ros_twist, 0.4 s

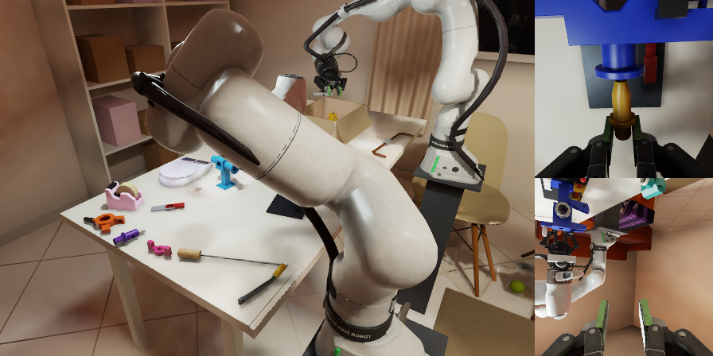R 421 -332 295, -57 74 -36, -76 -64 -9, 32. L 367 119 103, 3 -1 -100, -97 -24 -2, 18. Camera -104 936 642, 49 -73 -48, -83 -55 -1

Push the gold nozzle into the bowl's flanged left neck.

right_twist: {linear: {x: 0.001, y: -0.001, z: 0.000}, angular: {x: 0.01, y: -0.01, z: -0.01}}
right_gripper: {position: 0.032}
left_twist: {linear: {x: -0.001, y: 0.001, z: 0.001}, angular: {x: 0.00, y: 0.00, z: -0.01}}
left_gripper: {position: 0.000}
